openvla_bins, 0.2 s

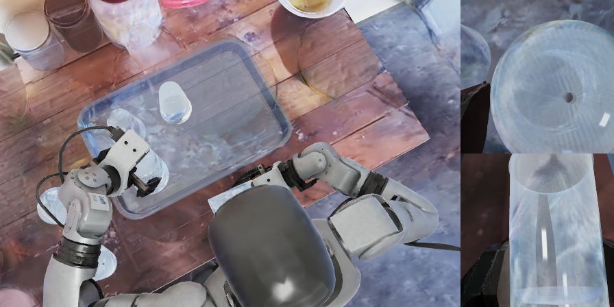R 25 89 975, -79 44 42, -46 -88 6, 51. L -166 23 924, 38 -20 90, 75 64 -18, 78. Camera 991, -1 -25 -97

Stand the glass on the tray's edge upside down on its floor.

128 125 118 129 129 127 31 127 128 123 128 128 128 255
